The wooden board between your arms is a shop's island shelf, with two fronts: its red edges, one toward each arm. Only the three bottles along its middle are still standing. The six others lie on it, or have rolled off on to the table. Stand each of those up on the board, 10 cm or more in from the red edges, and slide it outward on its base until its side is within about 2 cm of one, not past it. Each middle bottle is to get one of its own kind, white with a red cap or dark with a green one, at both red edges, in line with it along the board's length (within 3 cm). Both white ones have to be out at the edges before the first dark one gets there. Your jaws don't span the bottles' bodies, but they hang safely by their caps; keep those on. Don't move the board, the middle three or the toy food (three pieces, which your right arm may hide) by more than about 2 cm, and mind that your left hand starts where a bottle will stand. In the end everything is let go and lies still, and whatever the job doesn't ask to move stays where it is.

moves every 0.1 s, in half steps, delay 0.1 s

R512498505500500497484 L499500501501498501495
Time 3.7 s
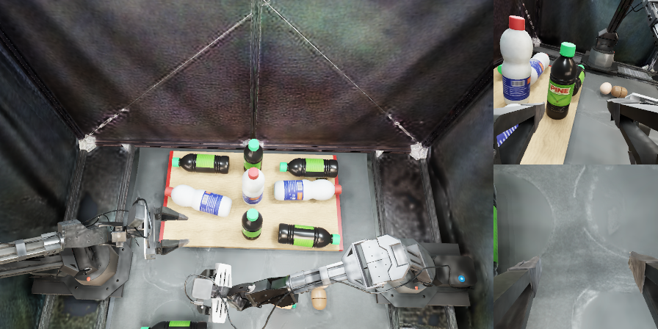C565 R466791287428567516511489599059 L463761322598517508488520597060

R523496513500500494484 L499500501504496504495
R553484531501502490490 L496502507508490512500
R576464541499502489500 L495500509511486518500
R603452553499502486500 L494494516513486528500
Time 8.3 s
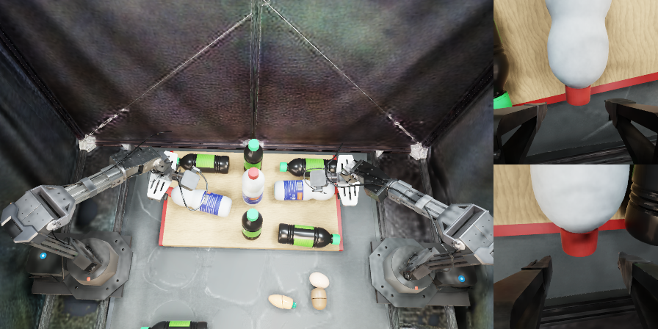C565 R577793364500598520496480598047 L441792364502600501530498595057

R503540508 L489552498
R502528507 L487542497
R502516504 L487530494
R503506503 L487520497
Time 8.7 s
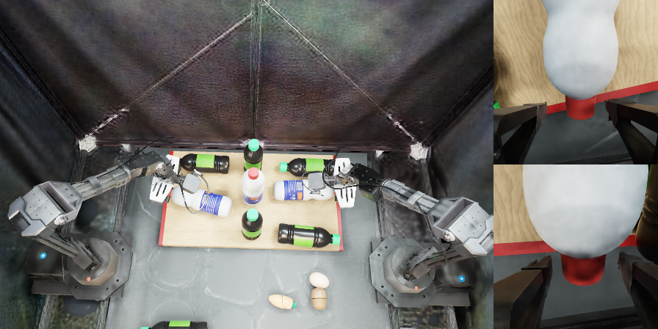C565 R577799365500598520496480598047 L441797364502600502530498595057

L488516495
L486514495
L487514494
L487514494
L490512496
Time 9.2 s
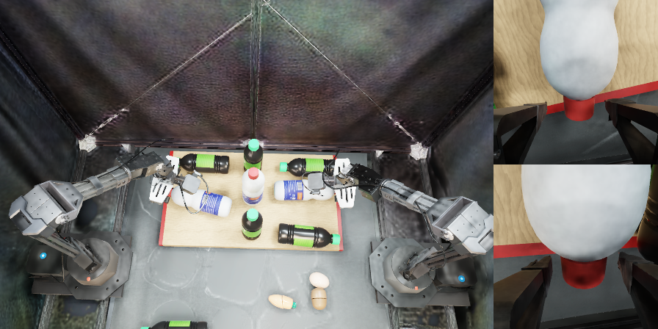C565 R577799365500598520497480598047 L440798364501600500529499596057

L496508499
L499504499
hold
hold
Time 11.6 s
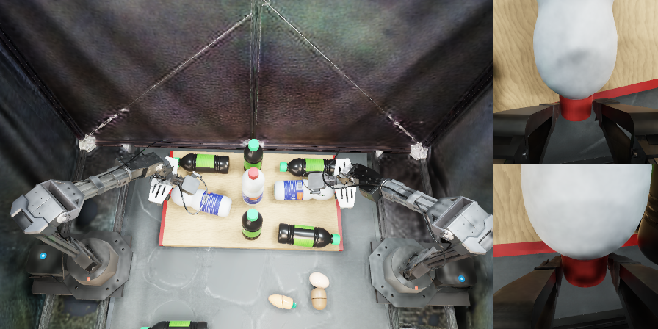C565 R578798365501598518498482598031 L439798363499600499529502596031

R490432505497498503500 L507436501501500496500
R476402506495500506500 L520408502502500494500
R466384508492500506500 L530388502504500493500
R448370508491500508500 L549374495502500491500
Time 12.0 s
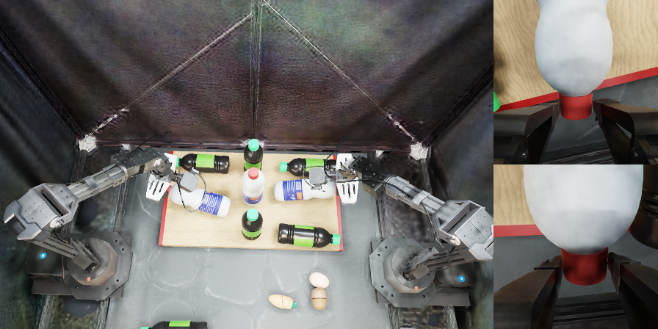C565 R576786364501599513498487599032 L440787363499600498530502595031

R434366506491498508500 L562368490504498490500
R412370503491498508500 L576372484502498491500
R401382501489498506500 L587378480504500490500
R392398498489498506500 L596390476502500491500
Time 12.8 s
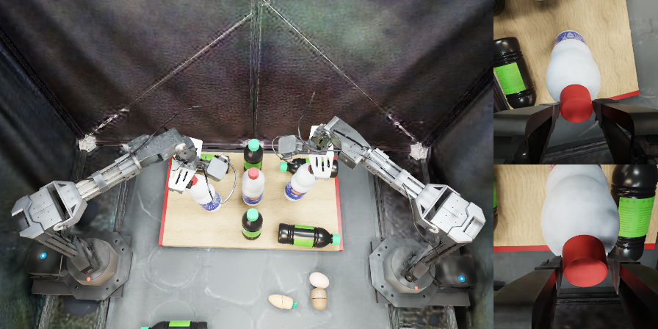C565 R549754365498600501507499600031 L466755355503600497533501594031

R451460492499554501500 L553456494504552496500
R461466487499560501500 L538464502505562497500
R469470484499564501500 L530468505505564497500
R475474483500564500500 L522472511505558497500
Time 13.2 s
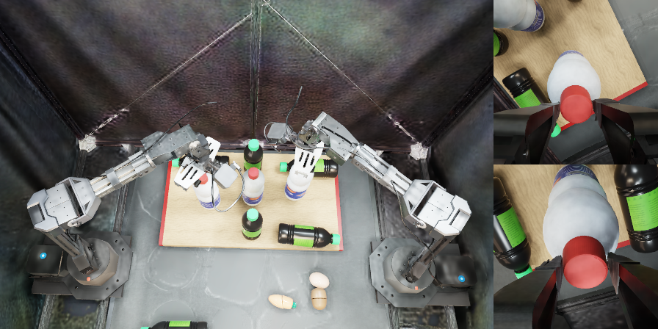C565 R543750364500600500545500589031 L472751355502600498564501577030

R478476480500564500500 L519474517504552496500
R482480481501564501500 L516476525504546496500
R484482485501564501500 L512480529504542496500
R487484488503564500500 L507484528503548497500
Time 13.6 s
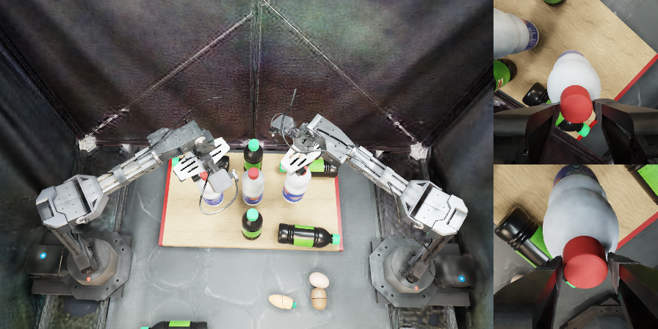C565 R541749360501600498582500557031 L474749359501600498587500549030

R488488489503564500500 L506486524504554498500
R488494492503560500500 L505492515504556498500
R490498494504558501500 L505496512504554496500
R491506495503550500500 L505504510503548497500
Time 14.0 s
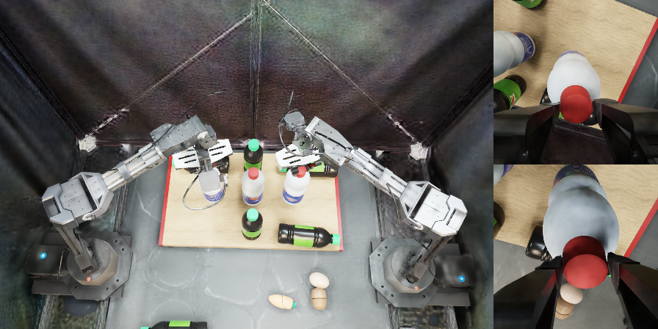C565 R540749359502600498597498524031 L474750362499600499598501519030

R493514493503544500500 L503510508503542497500
R494518495501532501500 L502520504501532499500
R494522495501524501500 L501526501501524499500
R494518498503512503500 L501524501501512499500
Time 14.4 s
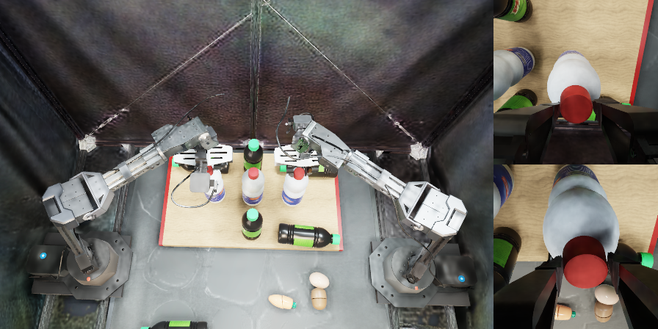C565 R540755359503600497600497498031 L475755363499600499600501496030

R494516498 L501518501
R497504497 L500506500
R496498496
R497498497 L499496499
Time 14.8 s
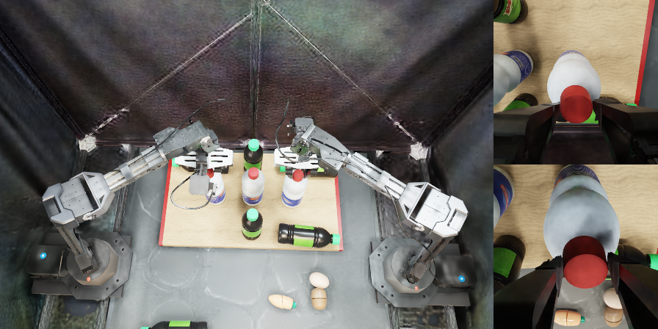C565 R540756359502600498600498497031 L475757363500600499600500495030

R497498497 L499496499
R497500497 L499496499
R497500497 L499496499
R497498497 L499496499
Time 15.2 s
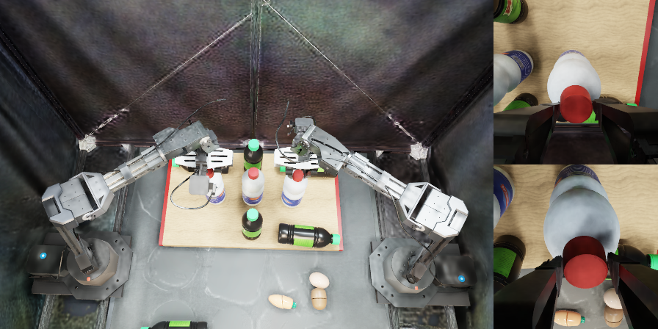C565 R540756359502600498600498497031 L475757363500600500600500495030

R497498497 L499496499
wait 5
R500500497500498500521 L501498501500500500521
R500500497500500500521 L504500504500500500521
R505502494500500500514 L518502510500500500513
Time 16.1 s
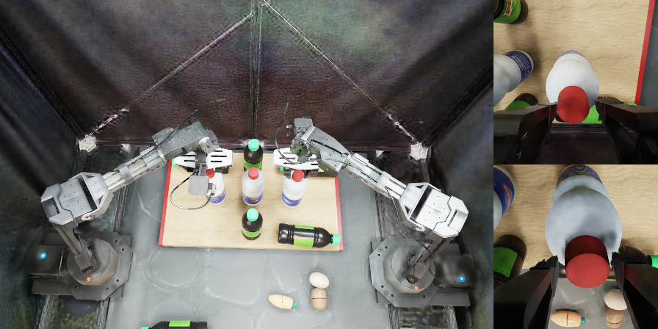C565 R539756358502600499600498498049 L475756363501600500600499494050

R512504495 L529508515
R511504496 L525512514
R508500499 L515514508
R504500501 L507512504
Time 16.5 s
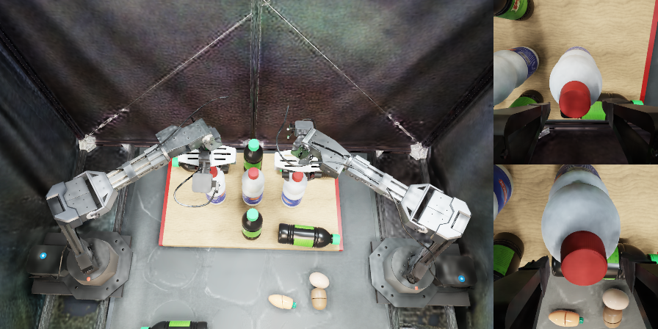C565 R540757357501600499600499498050 L478756364501600500600499494050

R504500501 L506512502
R503498503 L507512504
R503498503 L507512504
R503500503 L504508501
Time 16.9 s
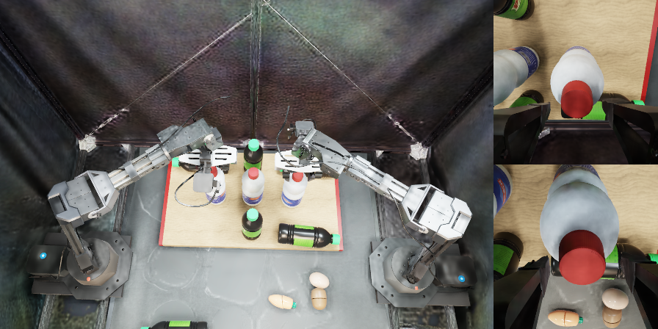C565 R540757357501600499600499498050 L478757365501600500600499494050

L503504500
hold
hold
hold
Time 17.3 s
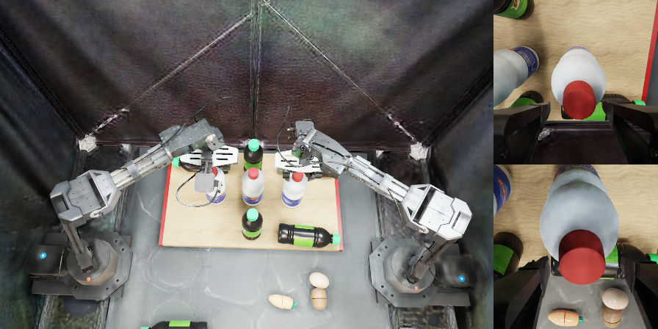C565 R540757357502600499600498498050 L479757365500600500600500495050

hold
R501500508 L496500496
R499500513 L491500492
R499500513 L490498494
R499502510 L493496493
R496502507 L494492495
R498504506 L494494495
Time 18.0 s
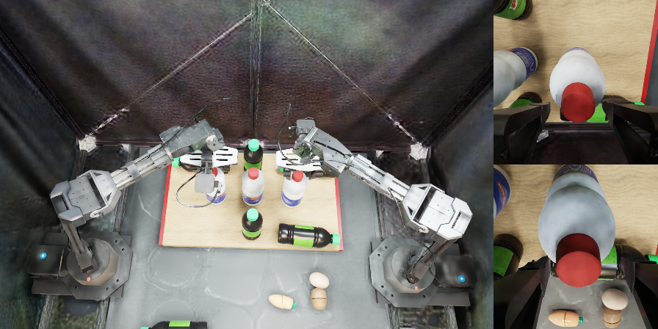C565 R541756358501600499600499497050 L478758365500600499600500495050

R496504504 L494492495
R498502506 L494494495
R498504506 L496494496
R499506504 L499498499
L499498499
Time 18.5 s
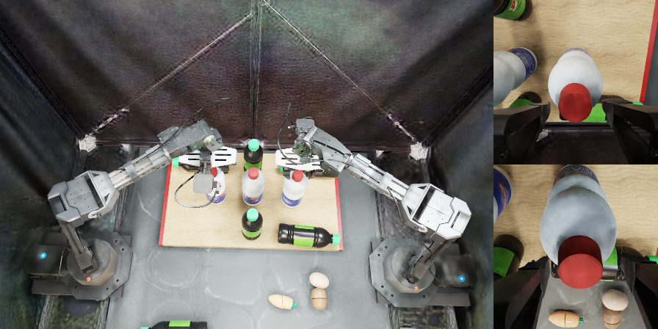C565 R540757359501600499600499498050 L477757364500600500600500495050

hold
hold
R500500500501500501460 L500500500500500500460
R500500500501500501460 L500500500500500500460
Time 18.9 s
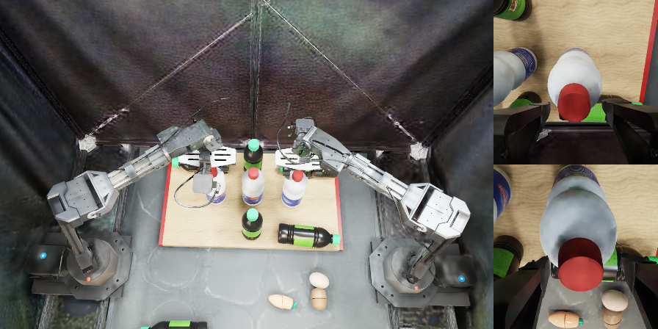C565 R540757359501600499600499498034 L477757364500600500600500495033

R500498500500500500463 L500500500500500500464
R501498499500500500471 L500500500500500500471
R503500497500500500471 L500500500500500500471
R501500499500500500471 L500500500500500500471
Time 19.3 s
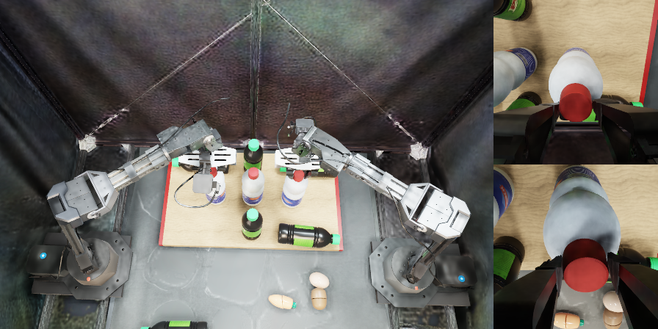C565 R540757359501600499600499498030 L477757364500600500600500495030

R507500498 L494500500
R511500499 L487500499
R527500497 L470500500
R540500498 L455502503500500503490
R558502498500502497490 L435502507
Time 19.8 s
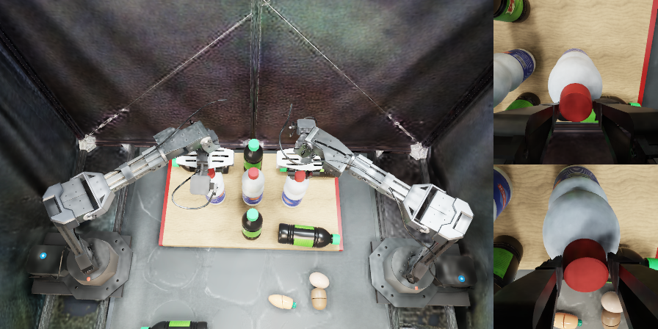C565 R543757358500600500600500499030 L473757363501600500600499494030

R571502498 L421502511
R578502499500502494490 L416502514499498504490
R579502501 L416502514
R578502499 L414504512
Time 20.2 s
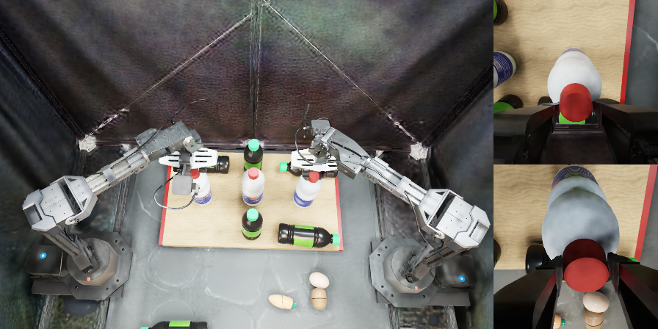C565 R554757358502600499600498499030 L462757363499600499600500494030

R576502498498502496490 L416502511499498504490
R568502499 L426502512
R559502499 L433502510
R544502499 L448502508
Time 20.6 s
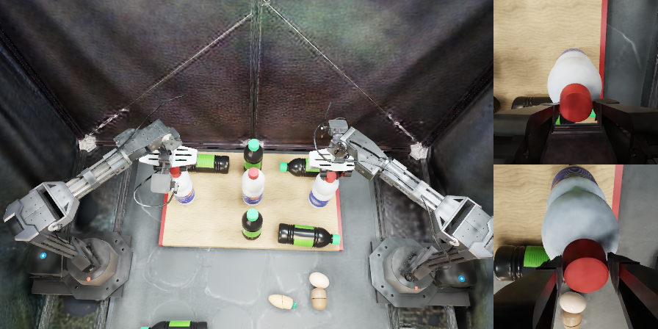C565 R565757358503600499600497499030 L449757364498600499600502494030

R534502498501502496490 L462502507
R520502499 L479500506
R511500499 L490502505
R508500499 L495502506
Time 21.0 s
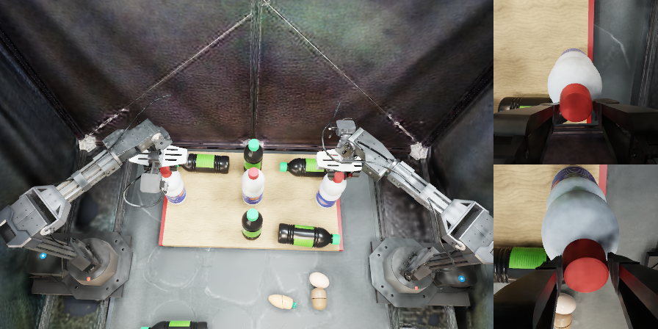C565 R568757357504600499600496498030 L445757365498600499600502494030

R508502499 L496500507
R507502501 L495500506
R507500501 L496500507
R506500500 L498500506
R504500501 L499502504
L499502504
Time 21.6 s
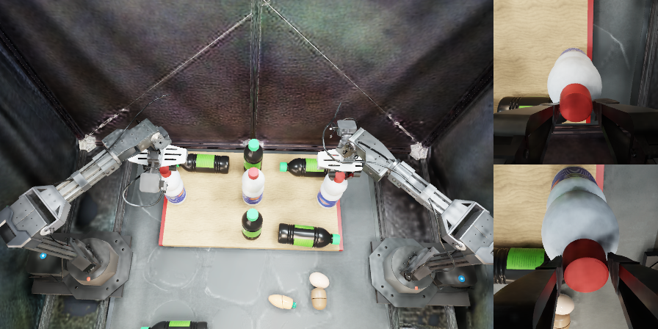C565 R569757357505600499600495498030 L444757365498600499600502494030

L497500503
hold
hold
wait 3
L505500497
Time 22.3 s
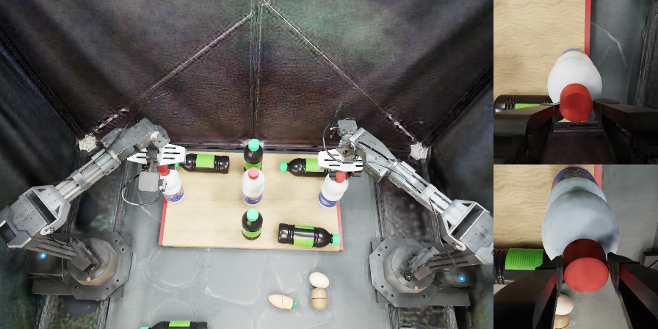C565 R569757357505600499600495498030 L443757366497600499600503495030

L505500497
R499500499499500501527 L507500498500500500527
R499500499499500501527 L507498498500502500527
R499496499499496501523 L504494496500508500523
R497494497499492501505 L504490493500514500505
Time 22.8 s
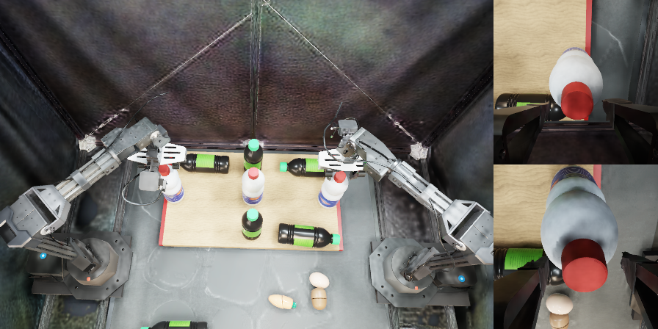C565 R570757357505600499600495498055 L444756366498600500600502494056

R498486496499482501500 L498482469500530500500
R497476497500474503500 L495474445500542500500
R498474487500462503500 L488482404500552500500
R499472480500454503500 L479498375499556501500
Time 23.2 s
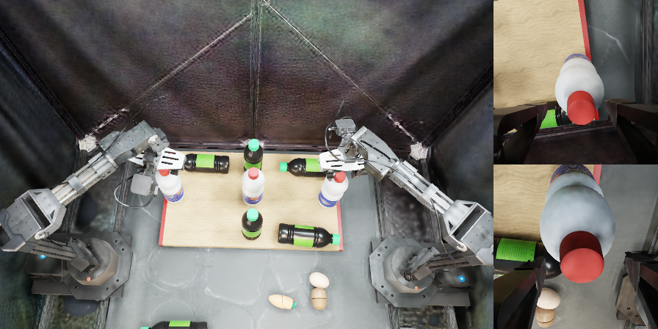C565 R570754356505600499598495517056 L444752355499600500594501467056

R499480467500446503500 L476516358499556501500
R497488455499442501500 L473528356497554503500
R496506441499442501500 L473536356497550503500
R501522429497444500500 L473540356497548503500
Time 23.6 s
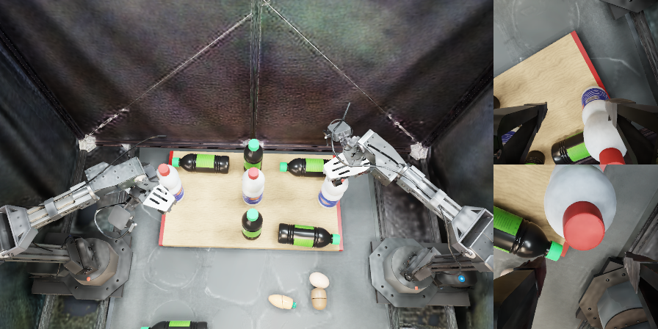C565 R571751349503600501587496550056 L440755330500600500578501438056

R501536423496444502500 L473544356499544501500
R501546418496446502500 L473548356500544503500
R502556419497446500500 L474552357500544503500
R501560421497446500500 L473552359499546504500
